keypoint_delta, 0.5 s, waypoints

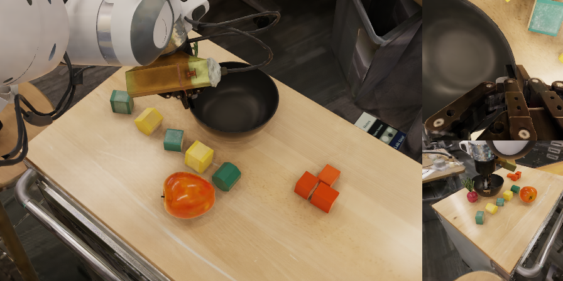R -42 738 593, 21 98 1, -98 21 -3, 8. Camera 793, 0 83 56, 100 0 0

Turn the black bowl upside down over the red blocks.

R536439479471507510486500513
